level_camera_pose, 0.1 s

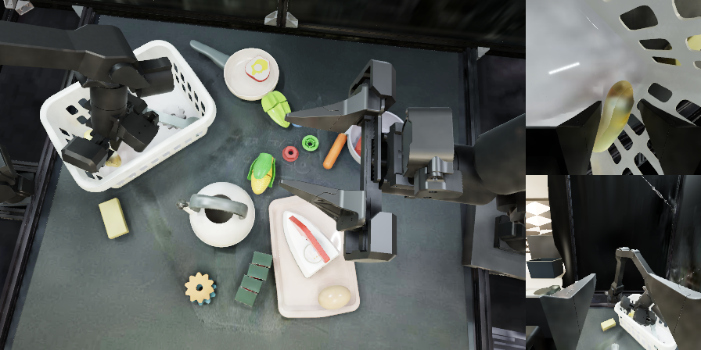R 35 321 112, -99 -13 9, 9 1 100, 61. L -292 678 229, -31 87 -38, -27 -46 -85, 44. Camera 712, 2 96 27, 100 -2 0
R509580278401487509509501600061 L427670307469587462473454415044

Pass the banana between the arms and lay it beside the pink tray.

L427671307469587462475454415045
